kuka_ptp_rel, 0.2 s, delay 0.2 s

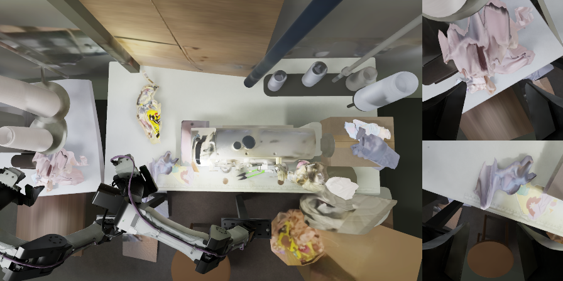R joints 66 113 116 -70 19 43, 209 108 202, 45 19 -87, 34 -94 -3, 61. L joints 64 95 94 -85 37 94, 202 521 215, 58 -21 -79, -48 -87 -12, 76. Camera 299 -195 1068, 7 7 -100, 1 -100 -7

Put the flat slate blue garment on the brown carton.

R: PTP_REL {A1 -0.06, A2 3.22, A3 1.36, A4 -1.00, A5 -0.58, A6 3.39}
R: GRIP(67.7)
L: PTP_REL {A1 1.24, A2 -1.50, A3 0.21, A4 0.01, A5 2.01, A6 -3.57}
L: GRIP(76.4)
